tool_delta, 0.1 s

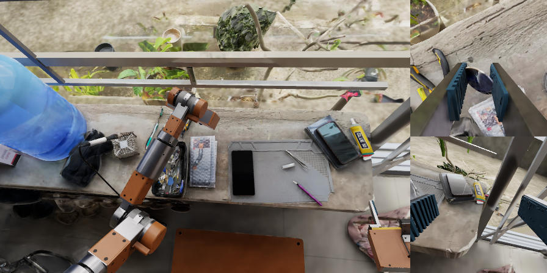R 439 727 54, 8 35 93, 96 -27 2, 88. L -93 801 370, 12 97 22, 88 0 -48, 23. Camera 870, -9 93 35, 100 10 0

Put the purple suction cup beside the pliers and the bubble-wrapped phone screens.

R498501500500500500500 L496500515500499500498
